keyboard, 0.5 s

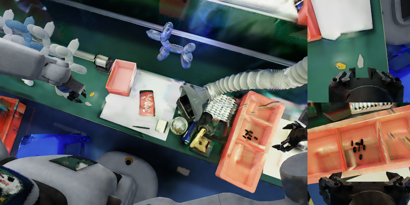R 543 816 124, -8 99 7, 63 0 77, 100. L -366 902 332, 0 100 -1, -46 -1 -89, 29. Camera 966, 0 94 33, 100 0 0

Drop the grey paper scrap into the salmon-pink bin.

L> d1 f19 s2
